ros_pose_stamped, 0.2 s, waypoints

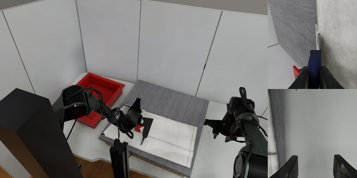R 289 -302 206, 13 -2 -99, -9 -100 0, 37. L 368 91 129, 81 9 -57, -58 12 -81, 12. Camera -248 -110 899, 68 24 -69, 33 -94 0
right_pose: {position: {x: 0.2892, y: -0.3020, z: 0.2065}, orientation: {x: 0.997, y: -0.047, z: 0.066, w: 0.005}}
right_gripper: {position: 0.0373}
left_pose: {position: {x: 0.3683, y: 0.0906, z: 0.1290}, orientation: {x: -0.605, y: 0.649, z: -0.275, w: 0.370}}
left_gripper: {position: 0.0117}

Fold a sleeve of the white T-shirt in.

right_pose: {position: {x: 0.2889, y: -0.3023, z: 0.2064}, orientation: {x: 0.997, y: -0.045, z: 0.059, w: 0.003}}
right_gripper: {position: 0.0382}
left_pose: {position: {x: 0.3716, y: 0.0872, z: 0.1376}, orientation: {x: -0.608, y: 0.642, z: -0.284, w: 0.371}}
left_gripper: {position: 0.0000}
